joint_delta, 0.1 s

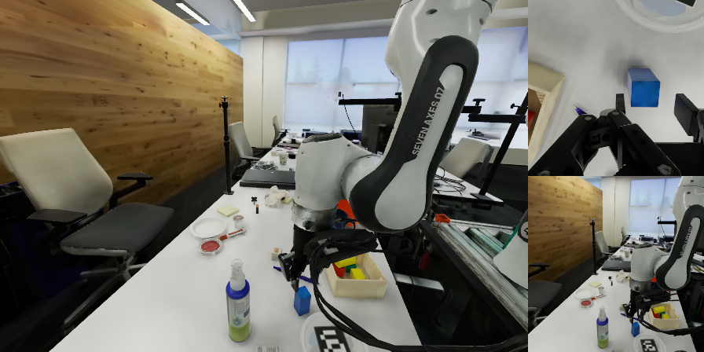R joints 13 29 -2 -137 3 168 61, 477 87 91, 0 0 -100, 79 61 0, 51. Camera 481 467 486, 24 -91 -33, -96 -26 1

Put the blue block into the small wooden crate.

R496553505533502524498499
